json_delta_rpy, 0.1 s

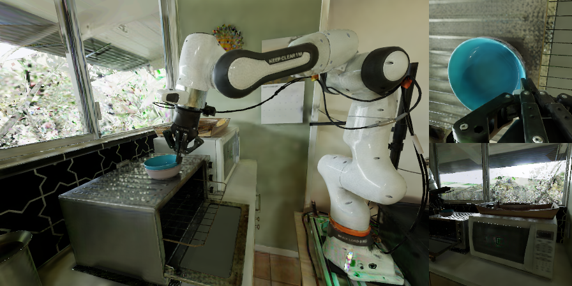R 531 243 315, 28 2 -96, -95 -11 -28, 3. Camera 240 662 476, 37 -90 -22, -93 -37 -4

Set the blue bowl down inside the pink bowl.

{"arm": {"grip": 0.00}}
